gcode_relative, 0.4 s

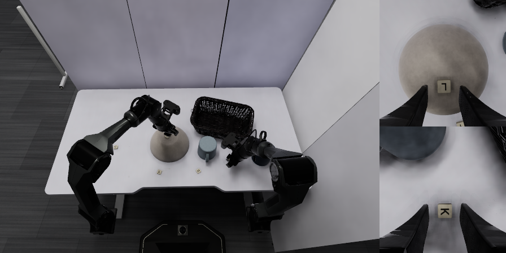R 258 -227 36, 22 24 -94, 72 -69 0, 36. L 344 67 129, 15 -10 -98, -57 -82 0, 36. Camera -142 -29 946, 53 -1 -85, -1 -100 0

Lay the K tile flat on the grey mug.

T1 G91 G1 X0.0 Y0.0 Z0.0 A0.0 B0.0 C0.0 S37.2
T2 G91 G1 X0.5 Y-0.5 Z-1.4 A0.0 B0.0 C0.0 S36.9
